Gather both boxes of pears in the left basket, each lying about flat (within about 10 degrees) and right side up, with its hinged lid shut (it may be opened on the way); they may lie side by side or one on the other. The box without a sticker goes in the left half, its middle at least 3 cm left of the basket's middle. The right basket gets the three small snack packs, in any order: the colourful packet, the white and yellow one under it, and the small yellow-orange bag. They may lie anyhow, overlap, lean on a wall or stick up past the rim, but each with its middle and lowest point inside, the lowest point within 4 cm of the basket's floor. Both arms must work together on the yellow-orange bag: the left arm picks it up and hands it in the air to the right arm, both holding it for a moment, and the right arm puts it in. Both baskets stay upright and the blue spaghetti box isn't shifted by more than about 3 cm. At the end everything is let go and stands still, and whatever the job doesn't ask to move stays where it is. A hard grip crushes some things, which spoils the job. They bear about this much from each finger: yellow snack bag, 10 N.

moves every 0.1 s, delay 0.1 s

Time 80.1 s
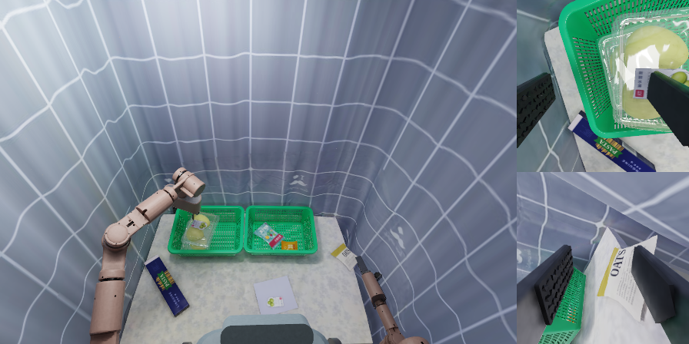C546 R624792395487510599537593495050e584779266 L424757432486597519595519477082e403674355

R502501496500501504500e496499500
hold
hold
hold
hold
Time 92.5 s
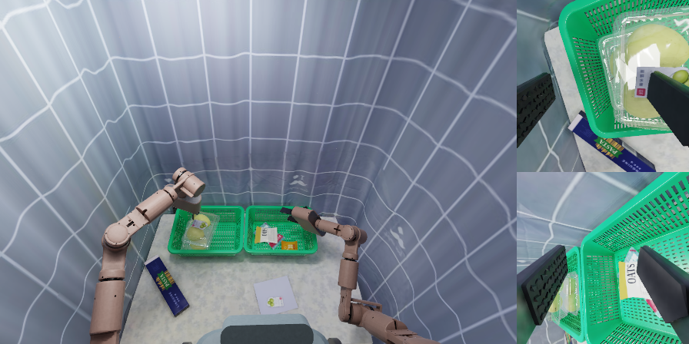C546 R539762438439551561558581490060e587760330 L424757432486597519595519477082e403674355

hold
hold
hold
hold
hold
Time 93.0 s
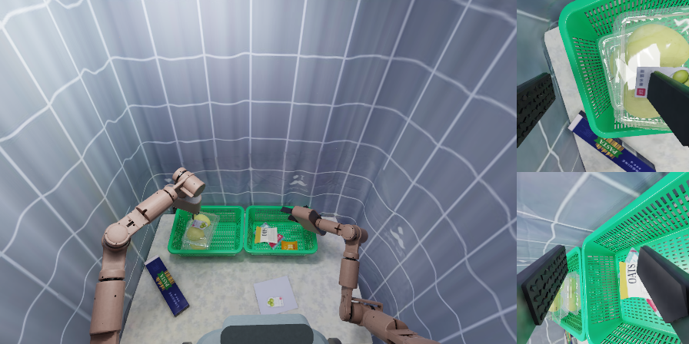C546 R539761438439551561558581490060e588760331 L424757432486597519595519477082e403674355

hold
hold
hold
hold
hold
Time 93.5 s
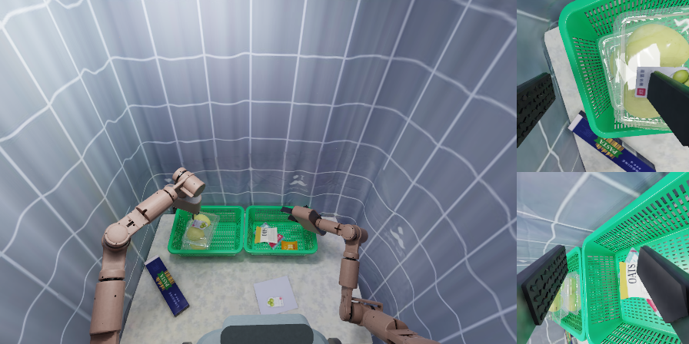C546 R539761438439551561558581490060e588760331 L424757432486597519595519477082e403674355

hold
hold
hold
hold
hold
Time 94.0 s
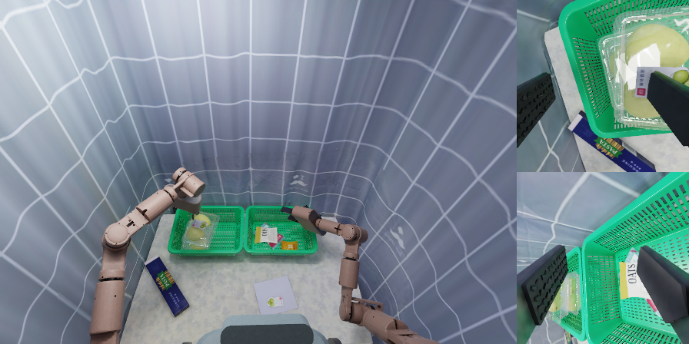C546 R539761438439551561558581490060e588760331 L424757432486597519595519477082e403674355

done
